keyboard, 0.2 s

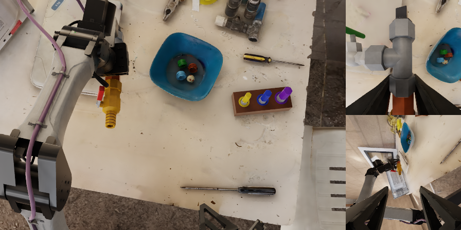R 61 768 -14, -39 37 84, 6 92 -38, 63. L -141 873 335, 10 97 21, 99 -11 6, 40. Camera 990, 0 97 24, 100 0 0

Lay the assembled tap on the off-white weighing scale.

R> x1 L> a12 f3 w19 i2 e5 x40
